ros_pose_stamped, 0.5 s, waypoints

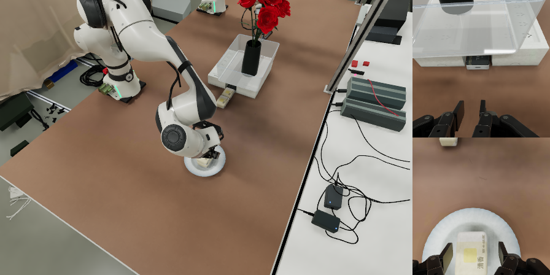R 605 -722 95, 0 51 -86, 100 2 2, 68. L 491 142 73, 1 -65 -76, -100 -2 1, 28. Camera 855 -1141 872, -30 50 -81, 87 49 -2
right_pose: {position: {x: 0.6048, y: -0.7220, z: 0.0946}, orientation: {x: -0.673, y: -0.691, z: -0.189, w: 0.182}}
right_gripper: {position: 0.0678}
left_pose: {position: {x: 0.4908, y: 0.1420, z: 0.0731}, orientation: {x: 0.672, y: -0.656, z: 0.243, w: 0.243}}
left_gripper: {position: 0.0275}

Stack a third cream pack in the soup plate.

right_pose: {position: {x: 0.5559, y: -0.6055, z: 0.1172}, orientation: {x: -0.676, y: -0.689, z: -0.178, w: 0.190}}
right_gripper: {position: 0.0677}
left_pose: {position: {x: 0.4908, y: 0.1418, z: 0.0730}, orientation: {x: 0.672, y: -0.656, z: 0.243, w: 0.244}}
left_gripper: {position: 0.0283}
